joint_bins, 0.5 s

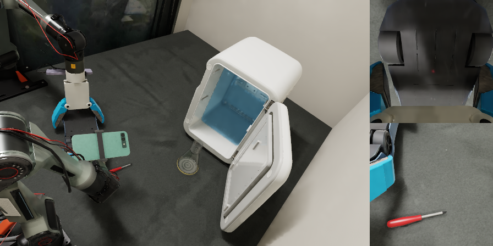R joints -20 80 -15 73 63 -7, 160 -130 45, 10 76 -65, 99 -12 1, 113. L joints 15 100 -81 -8 67 1, 182 14 26, -2 -20 -98, 99 -13 1, 146. Camera 14 -653 786, 52 50 -69, 83 -50 27

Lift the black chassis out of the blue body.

129 127 128 127 127 127 128 128 128 127 128 129 128 232
